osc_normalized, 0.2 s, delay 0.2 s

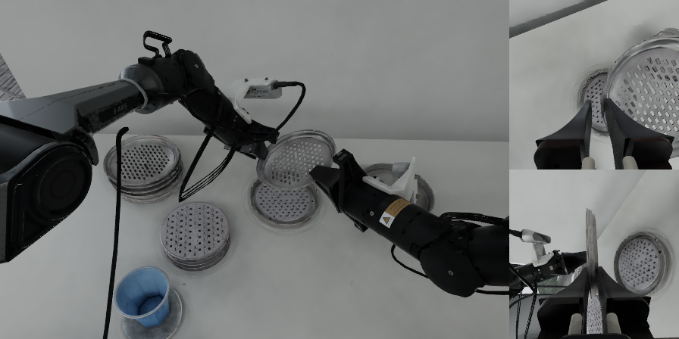R 364 -76 136, 81 51 -28, -5 -42 -91, 12. L 460 29 100, 18 -54 -82, -54 -75 38, 16. Camera 23 48 496, 70 -3 -71, -1 -100 3

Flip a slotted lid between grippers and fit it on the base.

[0.000, 0.000, 0.000, 0.000, 0.000, 0.000, 1.00, 0.071, 0.119, 0.004, 0.000, -0.005, 0.002, 0.65]
